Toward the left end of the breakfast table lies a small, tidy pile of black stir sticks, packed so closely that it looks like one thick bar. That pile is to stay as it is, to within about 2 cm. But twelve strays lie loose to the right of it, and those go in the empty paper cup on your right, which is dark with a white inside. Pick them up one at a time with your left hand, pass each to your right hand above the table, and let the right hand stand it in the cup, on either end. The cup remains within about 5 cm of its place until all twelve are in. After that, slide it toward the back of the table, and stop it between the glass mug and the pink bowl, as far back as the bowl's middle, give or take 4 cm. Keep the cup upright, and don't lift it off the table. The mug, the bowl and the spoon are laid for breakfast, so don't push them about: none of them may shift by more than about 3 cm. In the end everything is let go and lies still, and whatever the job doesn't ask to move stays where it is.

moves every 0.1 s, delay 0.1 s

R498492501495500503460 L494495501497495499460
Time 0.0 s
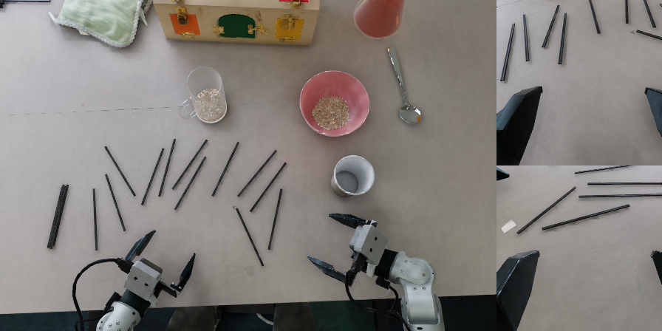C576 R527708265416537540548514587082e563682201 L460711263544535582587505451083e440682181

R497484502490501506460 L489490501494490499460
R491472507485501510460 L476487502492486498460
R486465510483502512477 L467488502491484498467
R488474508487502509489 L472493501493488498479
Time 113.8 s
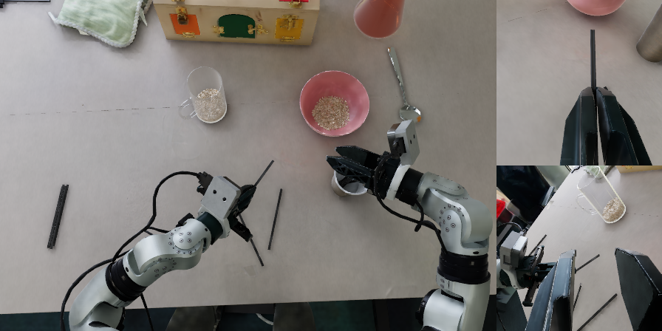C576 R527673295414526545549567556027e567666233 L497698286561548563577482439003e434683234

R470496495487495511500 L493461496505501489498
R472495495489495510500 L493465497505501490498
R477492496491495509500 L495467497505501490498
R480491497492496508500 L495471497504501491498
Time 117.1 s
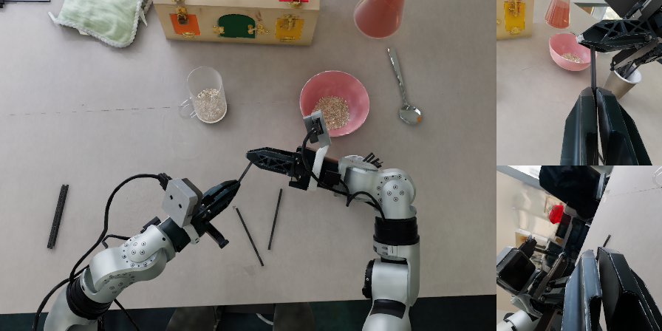C576 R495669294404509526518592534002e550673245 L491673284573522565569470434003e426679229

R502500501503501498498 L500500499500503503515
R503499503505502496498 L499499498501507506515
R510499506508504494498 L497498495502512510511
R518501511509506491498 L495496493503515512500
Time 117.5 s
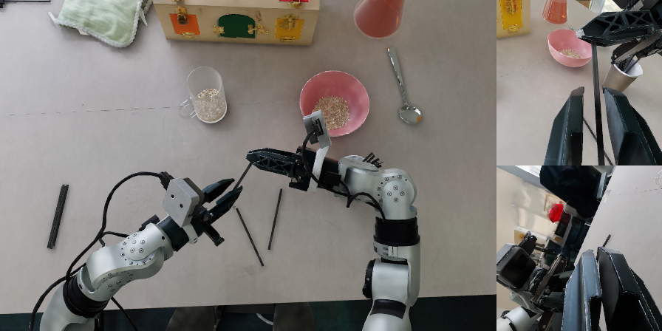C576 R495669293404510526519591537002e551673245 L491674283575526561567474430016e425677230

R527498511511507490498 L495498490504517513500
R531498511512507489498 L496502489504517513500
R535496508513506489498 L497506490505516513500
R536497507512507488498 L499508491506516514500
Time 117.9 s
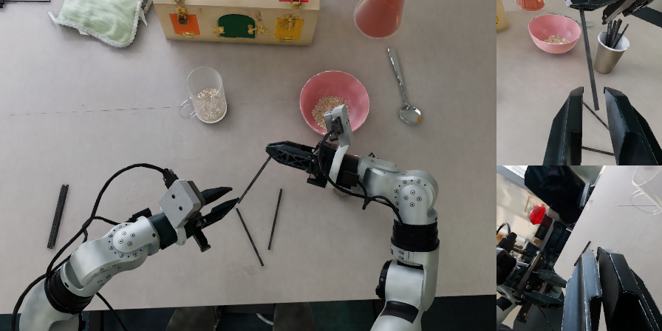C576 R504667296407516534531583547002e555670243 L489674279581536546553486416016e422670232

R537497506512507489498 L500511492505516515500
R536497505512507489498 L501513493505516515500
R537497505513507489498 L501514494505516515500
R537496505513507489498 L501514495505516514500
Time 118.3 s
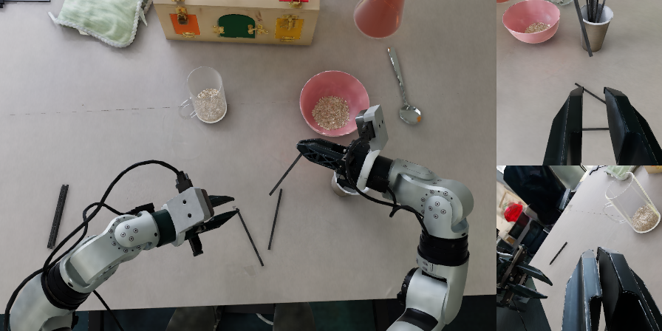C576 R516666297412523542545571555002e562666240 L490678275583547531536499407016e421665234

R538496505513507490498 L502513496505517514500
R539496505513508490498 L502514496505517514500
R539497504513508489498 L502514496505516515500
R539496504513508489498 L502515496505516515500
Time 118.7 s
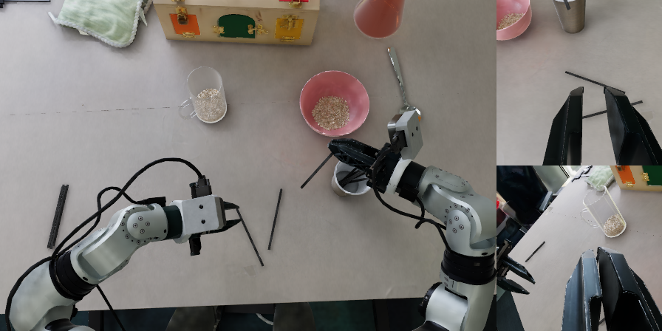C576 R528664296418527550555557561002e568663234 L491683272579559517514509401016e422662238

R540498504514507489498 L502515497505516515500
R540499504514508489498 L503515497505517515500
R534501504514508489498 L503515497505517515500
R528502504513507489498 L503514497506517514500
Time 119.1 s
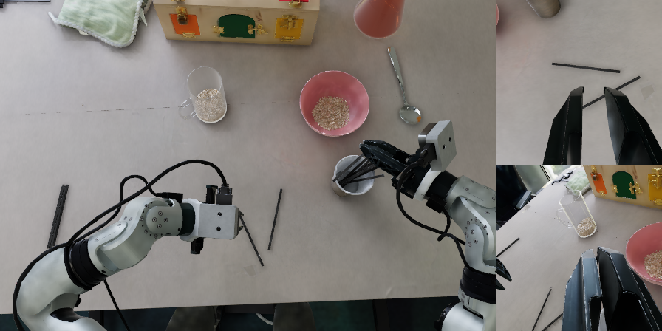C576 R540665296425529559565541563002e572661228 L492688269570572504491514401016e425659243

R518501504510505492498 L502515498506516514500
R513499504506504495498 L502514498506517514500
R508498503503503498498 L503514498506517515500
R507500502501503498498 L503514499505517515500
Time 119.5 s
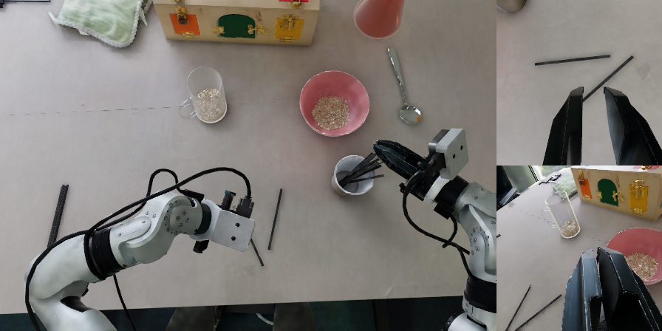C576 R544665296428528564570531565002e573662225 L493693267557582495468517407016e430657248

R507500502501503498498 L502514499505517515500
R507501502500503498498 L502514500506517514500
R506501502500503498498 L502514500506517514500
R505500502 L503513500506517514500
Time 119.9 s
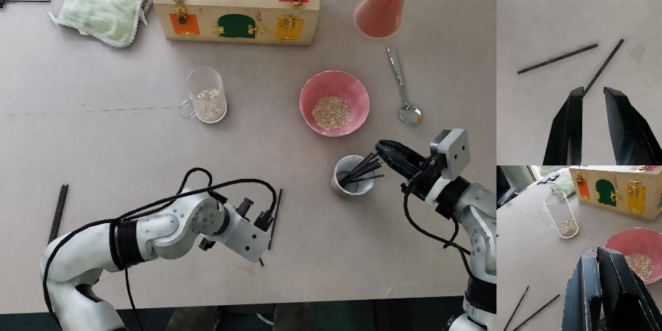C576 R545665297429528565571530564002e573662224 L494698265540591489446514417016e436655253

R503500501 L502513501506517515500
L502513501507517515500
L502513502507517515500
L502512502506516513500
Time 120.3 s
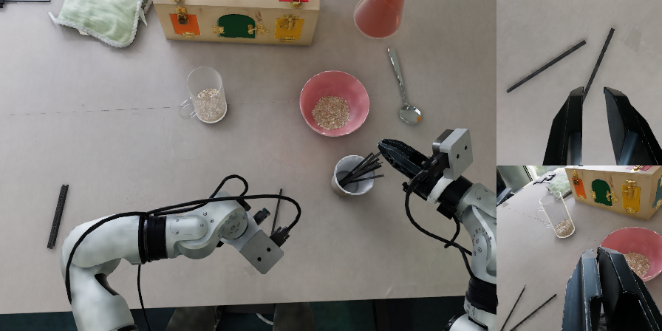C576 R546665297431529566572530563002e573661224 L496704264522597488428508431016e443654257

L500507504505510509500
L500505505504509508500
L501504504504509507500
L503505504505510508500
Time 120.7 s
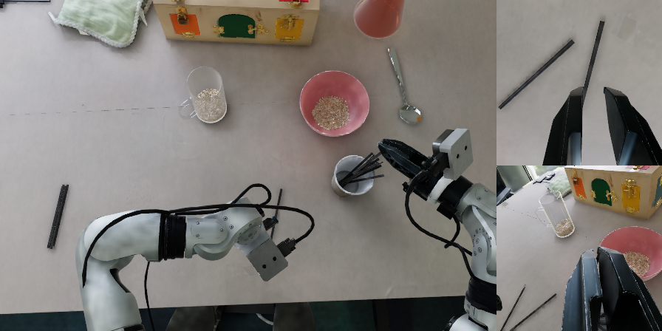C576 R546665297431529566572530563002e573661224 L496707263509599490418501443016e449653259

L501504505504508506500
L501503506505510508500
L501504506505512510500e520487504
L501502505505510507500e516488503
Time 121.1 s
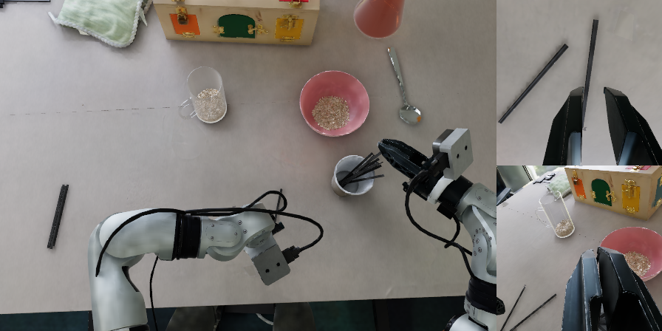C576 R546665297431529566572530563002e573661224 L496710263498600493412495453016e453652260

L499501504502504504500
hold
L502498502
L502497503
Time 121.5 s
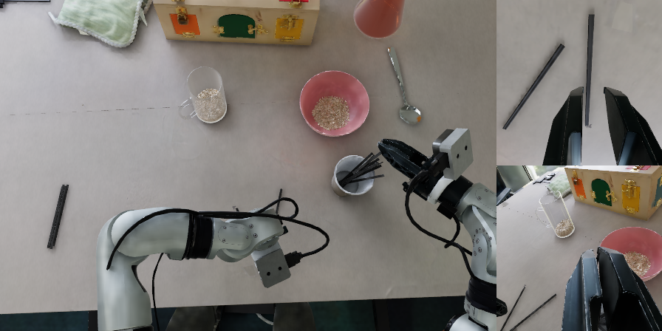C576 R546665297431529566572530563002e573661224 L495711264493600496409492458016e457650261

L503497503
L502497502
L502498502
L502498501
